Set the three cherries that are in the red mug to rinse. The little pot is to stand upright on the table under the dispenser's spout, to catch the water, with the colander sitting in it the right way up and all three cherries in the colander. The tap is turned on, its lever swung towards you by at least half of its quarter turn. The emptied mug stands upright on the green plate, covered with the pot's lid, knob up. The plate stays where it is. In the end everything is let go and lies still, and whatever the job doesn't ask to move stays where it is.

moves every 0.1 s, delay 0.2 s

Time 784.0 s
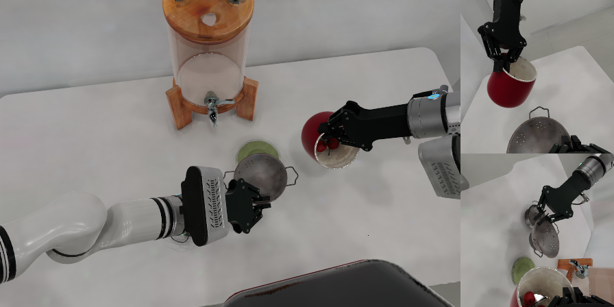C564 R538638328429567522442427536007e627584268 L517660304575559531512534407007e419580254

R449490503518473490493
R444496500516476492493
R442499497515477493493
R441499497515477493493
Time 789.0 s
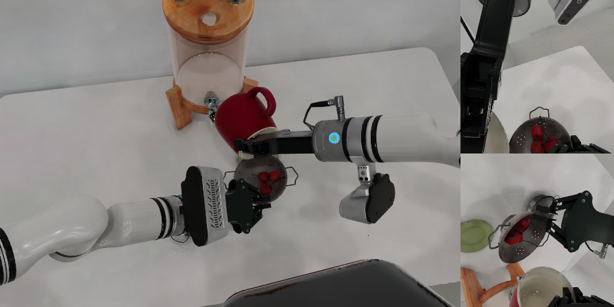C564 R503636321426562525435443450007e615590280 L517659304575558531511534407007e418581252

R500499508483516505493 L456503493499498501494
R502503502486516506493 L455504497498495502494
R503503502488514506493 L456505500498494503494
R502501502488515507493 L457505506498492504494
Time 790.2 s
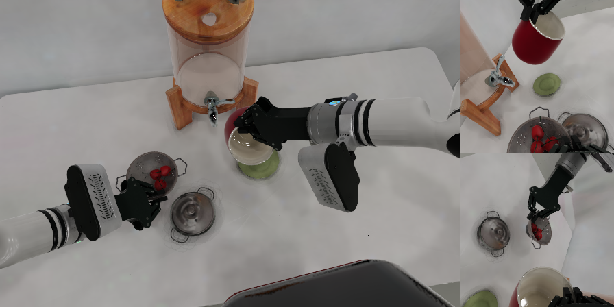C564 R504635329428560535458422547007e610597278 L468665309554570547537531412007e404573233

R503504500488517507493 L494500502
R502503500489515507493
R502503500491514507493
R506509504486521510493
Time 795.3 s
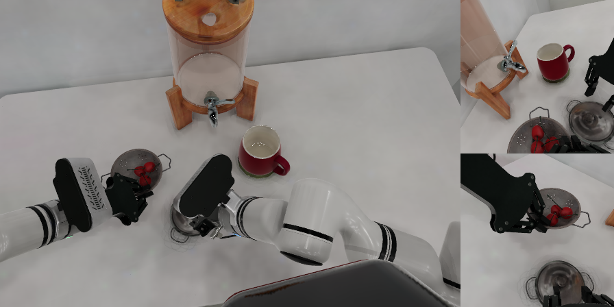C564 R485675304457585530558500582035e571617266 L463665311549572549541531414007e404570234

R494517506
R495508501500499501465e500495508
R496501498500499501465e501496508
R500500501501500500478
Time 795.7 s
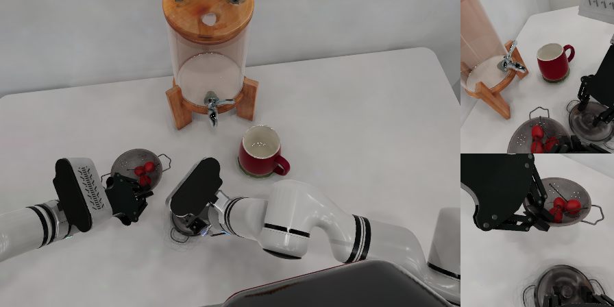C564 R481683307457585530557500582028e569615270 L463665311549572549541531414007e404570234

R499500500500500500485
R499500499500499500485
R498499499500500500485
R499499500
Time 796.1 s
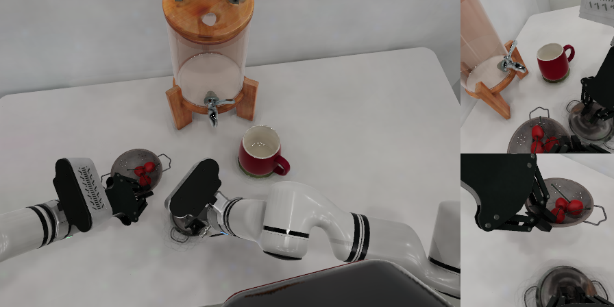C564 R481684307457585531557500582015e569615272 L463665311549572549541531414007e404570234

hold
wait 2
R502487500
R505473502
R519465510e522485525
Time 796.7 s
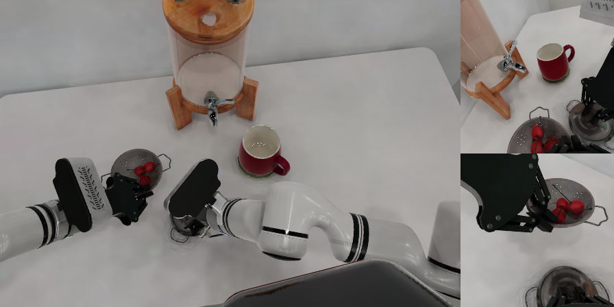C564 R481683306457585530557500582015e570614273 L463665311549572549541531414007e404570234

R535465516e536480530
R549467525
R552469526
R554478529
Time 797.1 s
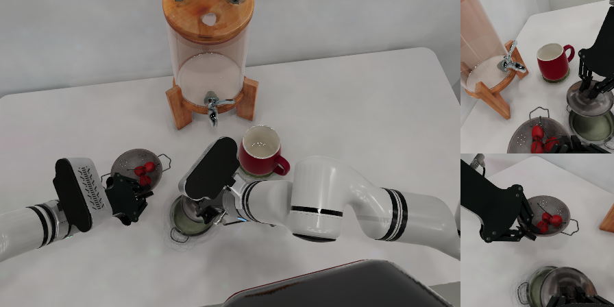C564 R489669310456585530557501582015e578609280 L463665311549572549541531414007e404570234

R554485532
R550493533
R545498533
R534502526
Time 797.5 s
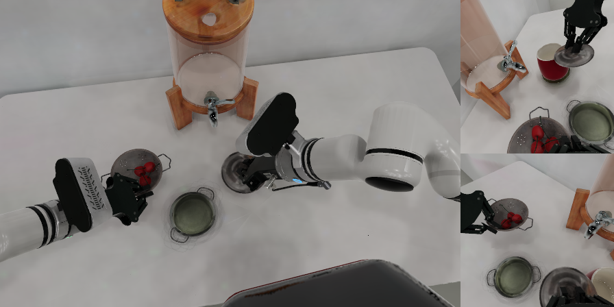C564 R508660322456585530556500583015e595602284 L463665311549572549541531414007e404570234

R526502520
R512501509
R506500505
hold
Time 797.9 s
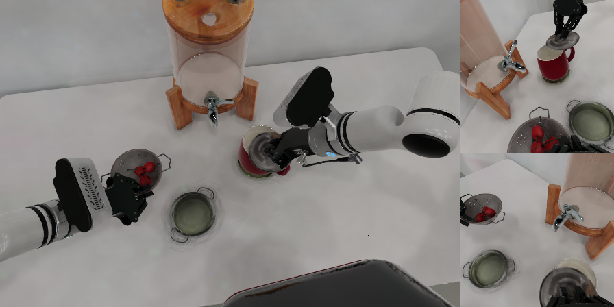C564 R520661331457585530557499582015e604597283 L463665311549572549541531414007e404570234

hold
hold
R495502511499501500490
R489504521
R487504520
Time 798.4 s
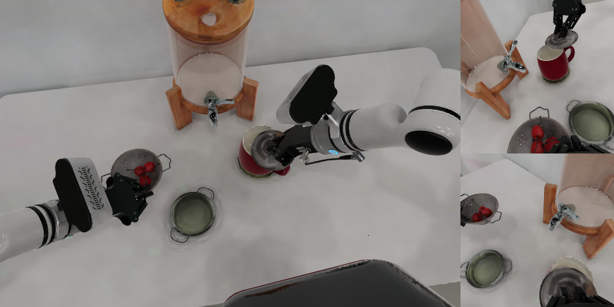C564 R521661332457585530557500582015e604597284 L463665311549572549541531414007e404570234

R489506513
R494510506
R495511502
R498508499
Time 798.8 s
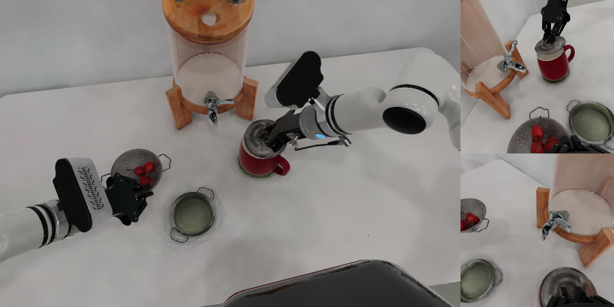C564 R517663339457585530558500582015e599596287 L463665311549572549541531414007e404570234

R499503499
hold
hold
R499501499499501500514
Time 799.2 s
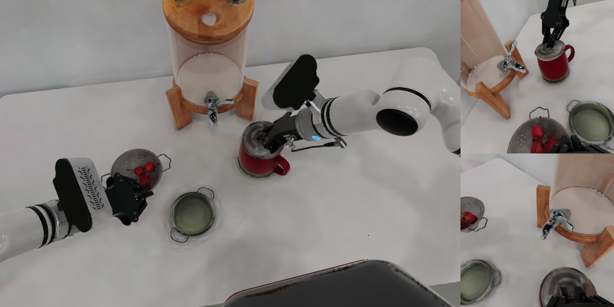C564 R516666340457585530558500582015e598597287 L463665311549572549541531414007e404570234

R499501499499501500514
R500500500500500500511
hold
hold
hold
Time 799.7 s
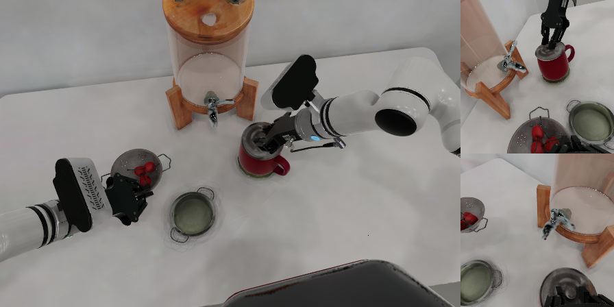C564 R516666339457585530558501581027e598597287 L463665311549572549541531414007e404570234

hold
R499489499500499500500
R498478498
R487488482500487499500
R477505465500476498500
R472514455499472498500
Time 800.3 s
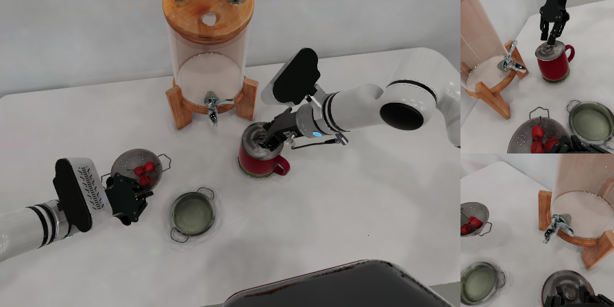C564 R515661338456585528555500584027e598596288 L463665311549572549541531414007e404570234

R469515454499471499500
R468515453499471499500
R467515453499470498500
R469513455499472498500
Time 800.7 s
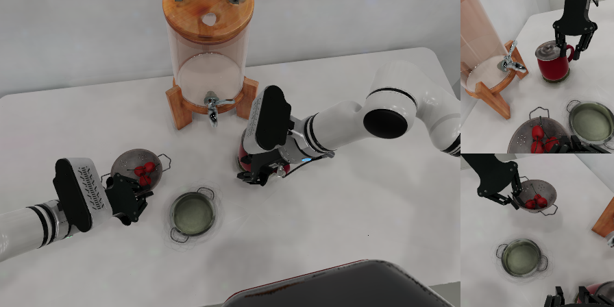C564 R505667320452587509516499599027e594595290 L463665311549572549541531414007e404570234

R472512458498475499500
R479510468499481499500
R484507477499487499500
R492504487499493499500
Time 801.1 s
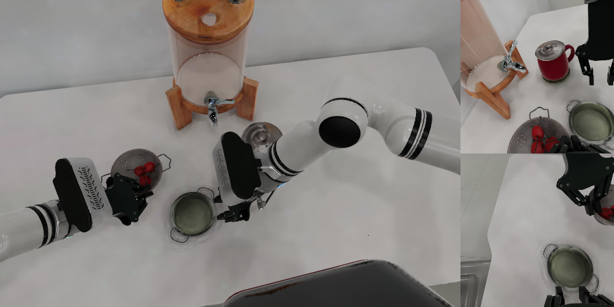C564 R494672302454588490477499597027e583596293 L463665311549572549541531414007e404570234

R497501495
hold
hold
hold
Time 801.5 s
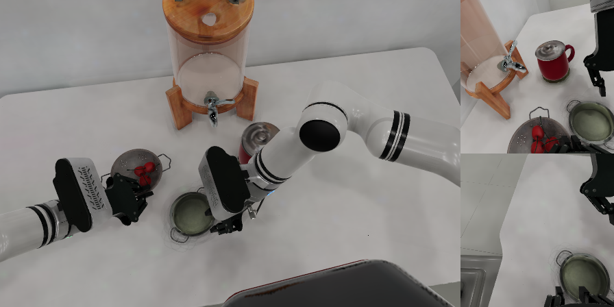C564 R492674298456589485469500595027e578596293 L463665311549572549541531414007e404570234

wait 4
R492513497500499501500
R484526495500498501500
R483529494500498500500
R484526495500498500500
R488522496
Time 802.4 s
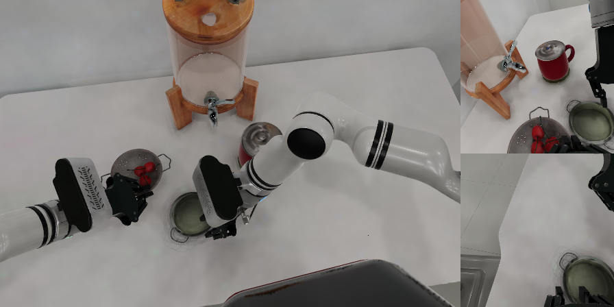C564 R488680297456588484466500594027e574598291 L463665311549572549541531414007e404570234

R492518496
R495509498500500501472
R498502500500500501472
R499500501500501500485e500496503
